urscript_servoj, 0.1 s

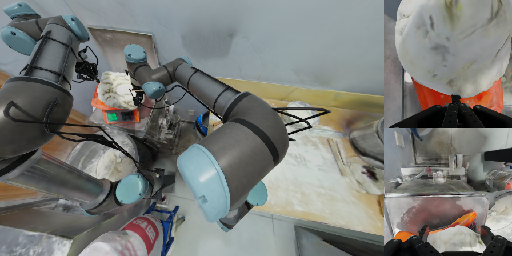R joints 126 -63 79 -120 -76 -42, 477 318 228, 5 35 -94, -98 18 1, 88. L joints 109 -66 69 -88 -96 -54, 570 579 283, -4 -12 -99, -96 29 0, 0. Camera 61 0 770, 39 1 -92, 1 -100 -1
servoj([2.1936, -1.1023, 1.3717, -2.0924, -1.3193, -0.7247]) # right
rq_move(0) # right
servoj([1.9014, -1.1600, 1.2039, -1.5370, -1.6732, -0.9386]) # left
rq_move(255) # left

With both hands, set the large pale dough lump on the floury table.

servoj([2.1644, -1.1575, 1.4410, -2.1289, -1.3000, -0.7506]) # right
servoj([1.8640, -1.2001, 1.2514, -1.5462, -1.6885, -0.9712]) # left
